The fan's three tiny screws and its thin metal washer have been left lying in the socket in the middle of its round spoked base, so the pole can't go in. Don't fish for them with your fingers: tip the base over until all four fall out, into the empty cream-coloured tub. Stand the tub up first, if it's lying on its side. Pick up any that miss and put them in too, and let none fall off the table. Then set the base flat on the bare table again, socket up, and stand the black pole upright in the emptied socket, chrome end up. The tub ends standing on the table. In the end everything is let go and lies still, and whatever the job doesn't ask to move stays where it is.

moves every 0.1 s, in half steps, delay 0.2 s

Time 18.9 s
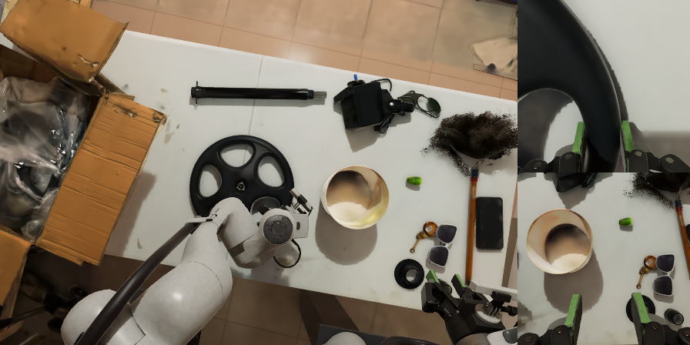C587 R601696205509586550599499483050e508666092 L515791225506600494570492429034e446641183

L480388517472502473490
L477386523470502472490
L473388528472500471490
L470394534472500470490
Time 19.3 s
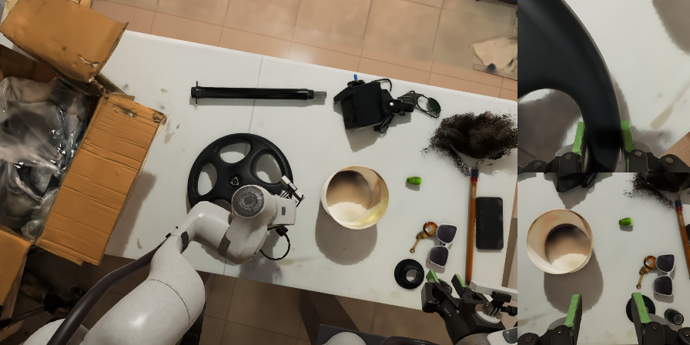C587 R601696205509586550599499483050e508666092 L510767229526593473565463434034e435634174

L465398537472500470490
L459402544472500471490
L454406549472500471490
L451414555472502471490
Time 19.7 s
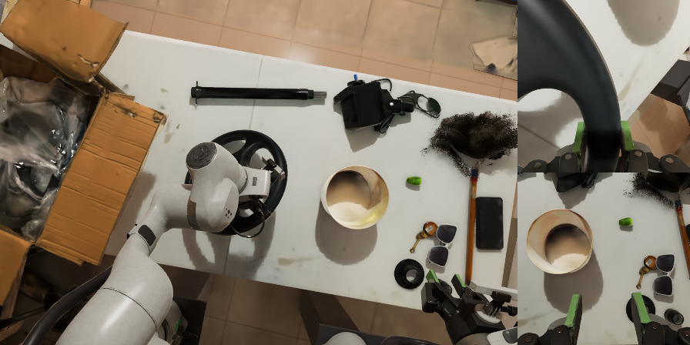C587 R601696205509586550599499483050e508666092 L502746237544578456555438445034e429634175

L446416560472502470490
L446422562472500471490
L444424562474500471490
L470408544481500478490
